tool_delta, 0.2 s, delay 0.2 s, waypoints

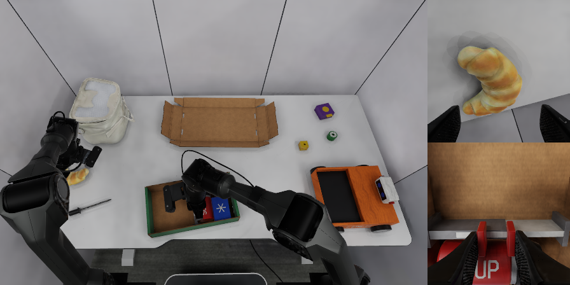R -60 804 231, -10 99 -3, -19 1 98, 31. L -473 781 335, -37 92 -14, -12 -19 -97, 70. Camera 856, 0 87 49, 100 0 0

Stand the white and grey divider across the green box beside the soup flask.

R481503500499500500469 L500500500501500499501
